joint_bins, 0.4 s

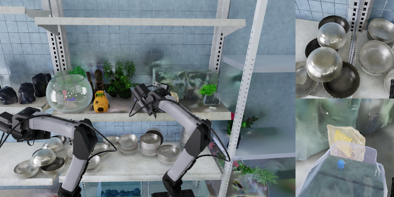R joints 42 66 88 -75 76 53, 245 -225 411, 76 -62 -20, -64 -77 -1, 93. L joints 74 66 77 -77 54 59, 188 395 297, 84 0 -55, 2 -100 3, 94. Camera -720 5 833, 91 -13 -38, -14 -99 1

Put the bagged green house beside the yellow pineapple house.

128 129 128 126 128 131 213 128 128 128 128 128 128 255
